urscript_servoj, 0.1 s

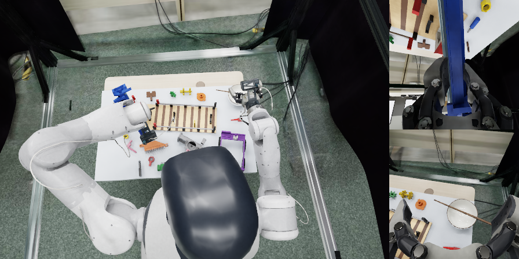R joints -81 -70 88 -119 -71 1 51, 556 -232 256, 96 17 -24, 17 -98 1, 126. L joints -37 -54 54 -111 90 -54 -3, 444 257 190, 31 20 -93, -44 89 5, 21. Camera 9 16 1235, 33 -2 -94, -5 -100 0
servoj([-1.4172, -1.2270, 1.5333, -2.0689, -1.2307, 0.0175, 0.8964]) # right
rq_move(0) # right
servoj([-0.6493, -0.9393, 0.9345, -1.9365, 1.5668, -0.9355, -0.0459]) # left
rq_move(213) # left

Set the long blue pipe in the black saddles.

servoj([-0.6707, -1.0605, 0.9666, -1.8760, 1.7404, -0.8994, 0.1649]) # left
rq_move(255) # left
